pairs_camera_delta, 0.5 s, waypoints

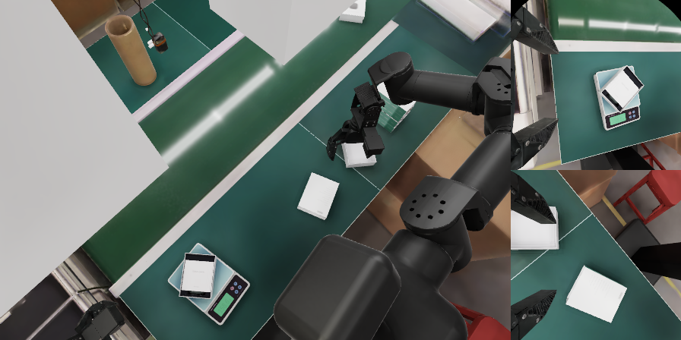R 296 -31 1062, 2 63 78, -100 7 -3, 108. L -317 388 832, 28 9 96, 65 71 -26, 108. Camera 1075, 0 -34 -94

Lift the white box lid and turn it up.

R: position x=+63 y=-36 z=+37 rotation rx=-1.4 ry=+0.7 rz=-0.7 grip=-1 | L: position x=+0 y=+0 z=+0 grip=+1
